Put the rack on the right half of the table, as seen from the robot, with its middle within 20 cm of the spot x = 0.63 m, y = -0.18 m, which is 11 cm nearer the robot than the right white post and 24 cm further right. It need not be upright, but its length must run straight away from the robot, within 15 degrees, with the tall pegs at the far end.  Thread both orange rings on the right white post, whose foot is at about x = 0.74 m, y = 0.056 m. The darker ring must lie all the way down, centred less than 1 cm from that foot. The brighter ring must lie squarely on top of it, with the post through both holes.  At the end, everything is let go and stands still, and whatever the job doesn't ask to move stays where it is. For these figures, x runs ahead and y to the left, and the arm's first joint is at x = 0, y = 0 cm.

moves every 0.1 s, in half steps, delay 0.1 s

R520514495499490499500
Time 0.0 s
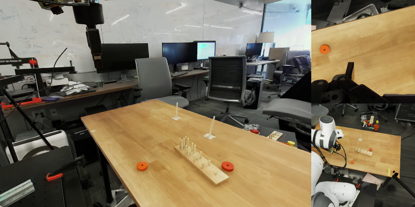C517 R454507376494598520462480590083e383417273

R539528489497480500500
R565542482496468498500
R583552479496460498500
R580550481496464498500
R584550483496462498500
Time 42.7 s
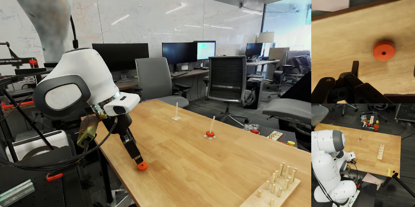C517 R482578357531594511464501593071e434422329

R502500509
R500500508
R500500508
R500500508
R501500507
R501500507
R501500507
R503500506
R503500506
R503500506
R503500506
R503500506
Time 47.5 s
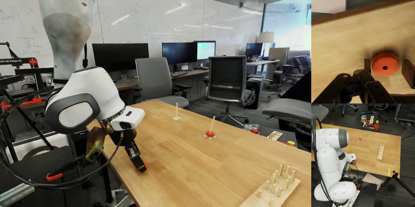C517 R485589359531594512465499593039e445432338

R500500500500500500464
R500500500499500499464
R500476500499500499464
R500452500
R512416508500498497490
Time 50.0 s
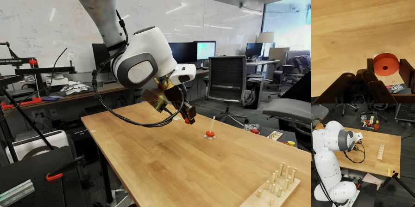C517 R532560386541588524460493591036e443426330

R560496548500490500490
R567494553500490500490
R575494556501490501490
R575494556501490501490
R564496553501490501490
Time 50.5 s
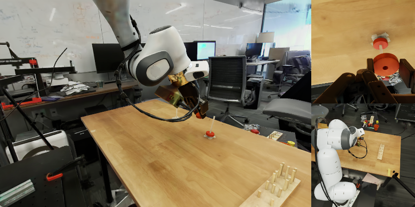C517 R544558394543586527458492590036e448430333

R554496548500490500490
R545498543499490501490
R535500539499490501490
R528500537499490501490
R516500526498492504490
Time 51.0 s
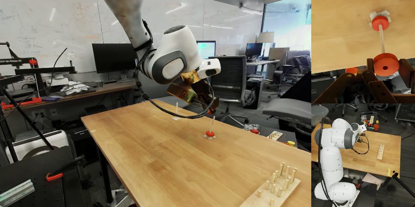C517 R555557400544585529456492590036e454435334

R511500525498492504490
R509500522498492504490
R507498523497490503490
R509498522497490503490
R507500523497492503490
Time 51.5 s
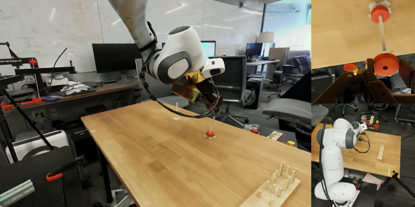C517 R559556402544584530456491589036e456437335

R506500522498492504490
R502500520497492506490
R498502515497492506490
R495500512496492504490
R492500512496492504490
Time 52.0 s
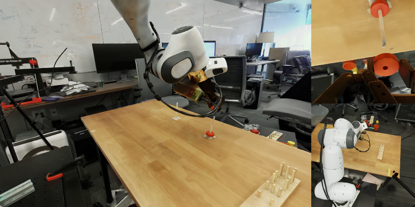C517 R561556403544584531455491589036e457438335

R489502512496492504490
R488502511496492504490
R490502509496492504490
R490500509496492504490
R490500509496492504490
R490500509496494504490
R490500509496494504490
R490500509496494504490
R490500509496494504490
R490500509496494504490
R492498510497494503490
R494498505
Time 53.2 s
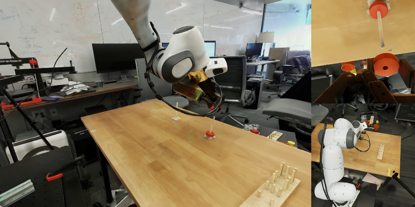C517 R560557404543585531454491588036e457439336

R497498503
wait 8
R499504501
R499510501
R500514503
R501520504
R503524506
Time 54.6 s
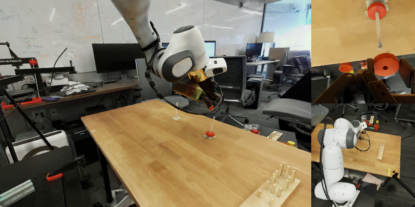C517 R560557405542585531452492588036e457439336

R505526506
R507526507
R508524509
R509524510
R509522510
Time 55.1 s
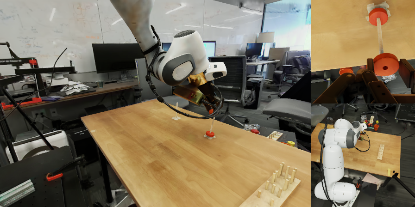C517 R560561405541586530452492588036e458441337

R509522510
R511522509
R512522508
R512524508
R514524509504502496490
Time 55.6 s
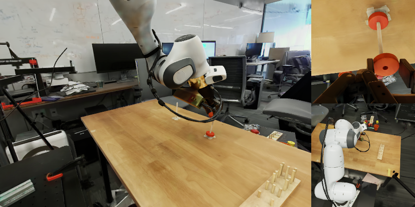C517 R560564406540587530452492587036e459443338

R512526508
R512532508
R500500500500500500490
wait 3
R500504497501500499490
R503510494503502497490
R506512497
R508516500
R512520505
